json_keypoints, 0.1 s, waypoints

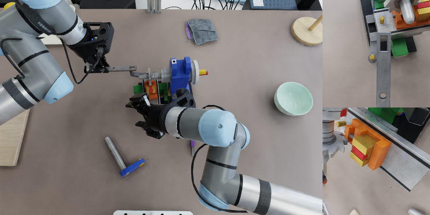R 413 61 154, 30 66 -69, -67 -37 -65, 68. L 583 166 150, -3 -24 -97, -99 11 0, 18. Camera 211 -16 774, 34 -2 -94, 0 -100 1
{"right": {"points": [377.2, -18.7, 236.6, 442.9, 77.0, 183.0, 384.0, 44.6, 125.7]}, "left": {"points": [586.3, 195.7, 265.9, 564.1, 168.6, 149.6, 601.8, 164.4, 149.6]}}

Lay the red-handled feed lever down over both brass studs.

{"right": {"points": [377.9, -18.8, 236.8, 443.0, 77.1, 182.9, 384.0, 44.6, 126.0]}, "left": {"points": [604.6, 188.5, 281.7, 591.2, 158.4, 165.8, 611.6, 155.8, 166.0]}}
